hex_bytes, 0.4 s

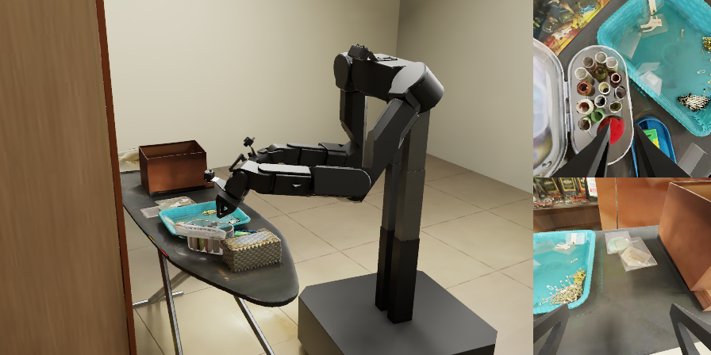R -113 716 2008, -88 36 -30, -32 2 95, 99. L -137 708 1626, -45 85 28, 37 -11 92, 23. Camera 823, 0 34 94, 100 0 0

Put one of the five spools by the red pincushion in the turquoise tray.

8008008008008008000267E37798B976E7287B0C65
